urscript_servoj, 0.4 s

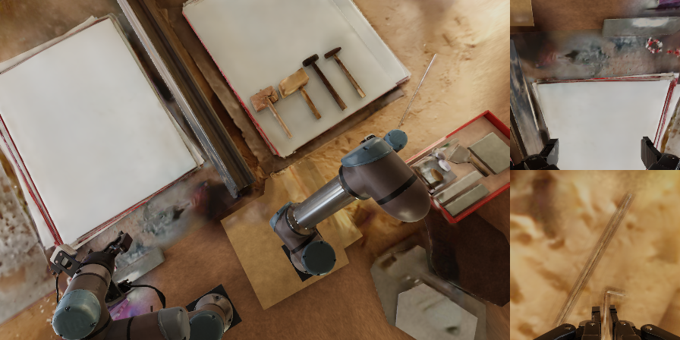R joints 8 -57 123 -155 -96 -49, 168 -694 3, -11 -1 -99, 53 84 -7, 11. L joints 71 -127 112 -102 -81 -15, 373 282 518, 48 1 -88, 0 100 1, 87. Camera 196 -87 1408, 16 -9 -98, -52 -86 0
servoj([0.1335, -0.9973, 2.1408, -2.7038, -1.6829, -0.8576]) # right
rq_move(222) # right
servoj([1.2466, -2.2134, 1.9569, -1.7829, -1.4086, -0.2698]) # left
rq_move(1) # left

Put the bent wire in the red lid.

servoj([0.1334, -0.9848, 2.1408, -2.7164, -1.6828, -0.8576]) # right
rq_move(221) # right
